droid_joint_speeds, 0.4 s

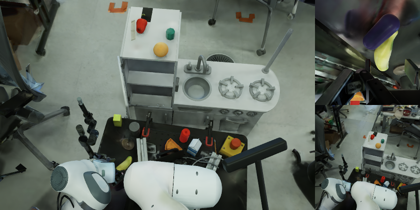R joints 5 -56 116 -166 65 139 89, 108 215 -57, 40 -30 -87, 61 79 0, 56. Camera -190 7 1106, 45 8 -89, 17 -98 0

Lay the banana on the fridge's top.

[-0.10, -0.03, 0.14, 0.02, 0.14, 0.07, -0.10, 0.37]
